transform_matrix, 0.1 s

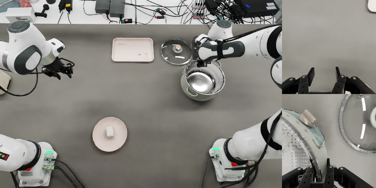R 544 -435 97, 1 -1 -100, 100 -3 1, 22. L 371 362 247, 2 -5 -100, 12 -99 5, 54. Camera -77 -10 1032, 40 -3 -92, -2 -100 3
right matrix: 0.033 0.999 0.010 0.544 0.999 -0.032 -0.010 -0.435 -0.010 0.010 -1.000 0.097; gripper: 0.022
left matrix: 0.992 0.125 0.016 0.371 0.125 -0.991 -0.047 0.362 0.010 0.049 -0.999 0.247; gripper: 0.054

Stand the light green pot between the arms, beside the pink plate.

right matrix: 0.032 0.999 -0.002 0.547 0.999 -0.032 -0.001 -0.433 -0.001 -0.002 -1.000 0.131; gripper: 0.000
left matrix: 0.992 0.126 -0.001 0.381 0.126 -0.992 -0.003 0.373 -0.002 0.003 -1.000 0.244
